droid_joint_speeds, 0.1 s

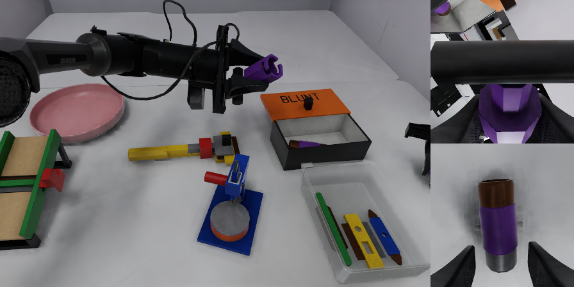R joints -19 114 -68 -6 46 15, 337 -445 35, 1 -6 -100, -52 -86 4, 44. L joints -22 149 -121 -90 63 -39, 460 -117 169, 1 -98 -19, 87 -8 48, 42. Camera -2 -16 427, 74 -4 -67, -5 -100 0

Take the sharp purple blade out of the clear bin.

[-0.08, -0.33, 0.40, 0.25, -0.58, -0.25, 0.55, 0.00, 0.00, 0.00, 0.00, 0.00, 0.00, 1.00]
